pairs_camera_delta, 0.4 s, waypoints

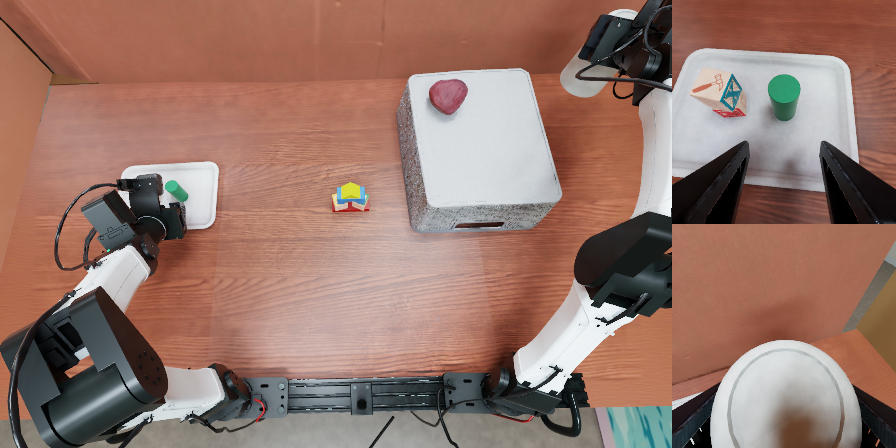R 490 -325 630, 28 -58 77, 95 29 -13, 76. L -361 -31 781, -7 -41 91, 99 -11 3, 52. Camera 784, -3 -35 -94

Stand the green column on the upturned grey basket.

R: position x=+0 y=+0 z=+0 rotation rx=+0.0 ry=-0.1 rz=-0.1 grip=-4 | L: position x=-4 y=-10 z=-9 rotation rx=+2.4 ry=-0.4 rz=+0.2 grip=-1
